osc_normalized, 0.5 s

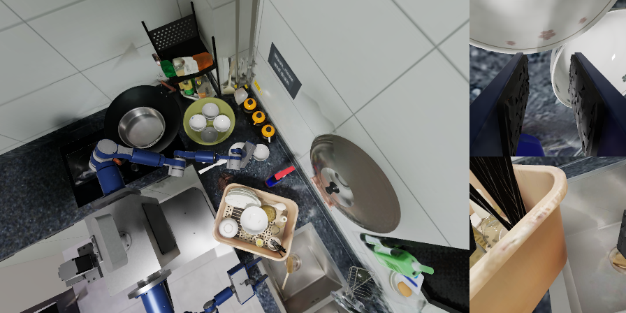R 387 -401 171, 93 -1 -36, -11 -95 -28, 86. L 631 148 104, 34 -2 -94, 81 52 28, 23. Camera 391 -93 1353, 12 23 -97, 89 -46 0

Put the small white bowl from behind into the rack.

[0.000, 0.000, 0.000, 0.000, 0.000, 0.000, -1.00, 0.077, -0.083, -0.036, -0.153, -0.102, -0.056, 0.46]
